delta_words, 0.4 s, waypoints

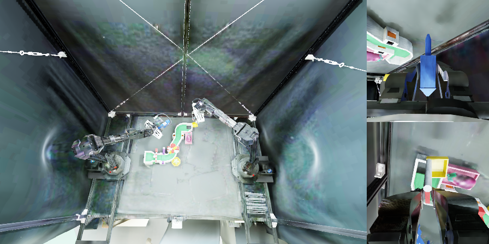R 103 1061 551, -15 99 -2, 23 1 -97, 5. L -141 1091 498, 45 70 56, -70 -11 70, 24. Camera 1226, 2 90 45, 100 -2 0

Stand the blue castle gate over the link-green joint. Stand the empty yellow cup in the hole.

R left 34 down 17 away 9 tipnear 1 cw 13 tipleft 2 close 5 L right 29 up 2 near 6 tipaway 4 cw 16 tipright 8 close 24
